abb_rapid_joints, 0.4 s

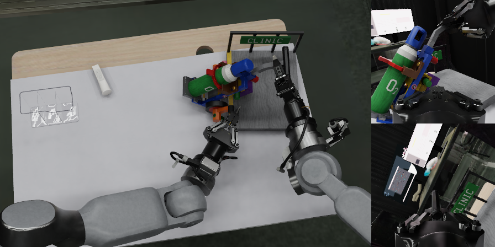R joints -50 38 -6 103 115 26 9, 629 -262 195, 99 9 -12, -7 -42 -90, 15. L joints 5 -73 76 -85 -58 -12 -42, 563 -170 86, 79 -58 -21, -61 -78 -15, 0. Camera 107 29 1270, 35 -5 -94, -14 -99 0
T_ROB_R: MoveAbsJ [-49.9,37.9,-6.4,103.2,114.7,26.1,9.4], vmax, fine, tool0;
T_ROB_R: g_MoveTo 14.8;
T_ROB_L: MoveAbsJ [4.6,-73.1,76.1,-84.6,-58.1,-12.4,-42.2], vmax, fine, tool0;
T_ROB_L: g_MoveTo 0.0;

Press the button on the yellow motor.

T_ROB_R: MoveAbsJ [-49.8,37.6,-6.1,103.2,114.8,25.8,9.9], vmax, fine, tool0;
T_ROB_R: g_MoveTo 7.7;
T_ROB_L: MoveAbsJ [4.6,-73.0,76.1,-84.6,-58.1,-12.3,-42.2], vmax, fine, tool0;
